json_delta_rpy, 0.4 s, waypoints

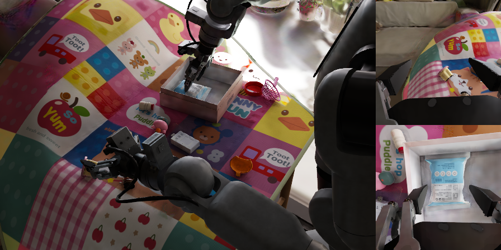R 571 -246 61, 28 9 -96, 6 -100 -8, 76. L 537 222 181, 95 -12 -28, -12 -99 1, 98. Camera -70 773 959, 41 -63 -66, -84 -54 0

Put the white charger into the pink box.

{"right": {"position": {"x": -25.9, "y": 65.5, "z": 38.2}, "rotation": {"roll": -1.6, "pitch": 5.3, "yaw": -2.5}, "grip": 0.78}}
